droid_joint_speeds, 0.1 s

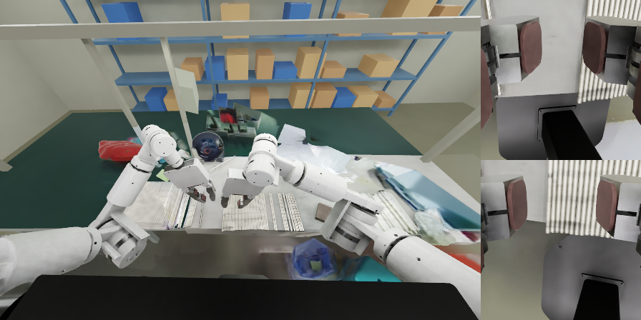R joints 151 -104 24 79 50 -96 -104, 453 53 160, 10 25 -96, 4 -97 -25, 63. L joints -118 -94 123 -100 -28 113 -50, 505 182 120, 1 -27 -96, 4 -96 27, 42. Torso joints 362. Base. Camera 63 -2 886, 69 2 -73, 2 -100 -1

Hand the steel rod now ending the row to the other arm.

[0.00, 0.00, 0.00, 0.00, 0.00, 0.00, 0.00, 0.39, 0.00, 0.00, 0.00, 0.00, 0.00, 0.00, 0.00, 0.53, 0.000, 0.000, 0.000, 0.00]
